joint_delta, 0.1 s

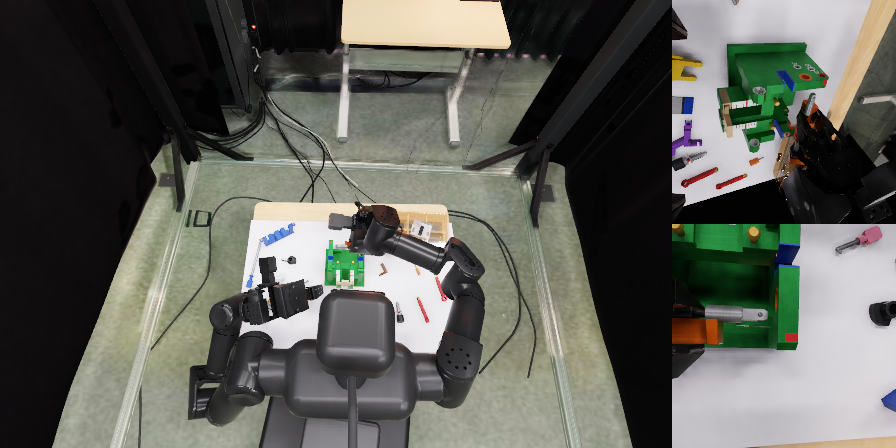R joints -64 -23 76 -96 -5 67 67, 473 -16 101, 0 26 -97, 100 0 0, 19. L joints 22 25 17 -145 136 65 68, 276 114 192, 49 -63 -60, -16 -74 65, 105. Camera -88 36 1337, 46 1 -89, 3 -100 1

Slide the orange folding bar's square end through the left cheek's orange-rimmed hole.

R509497499492500495495481
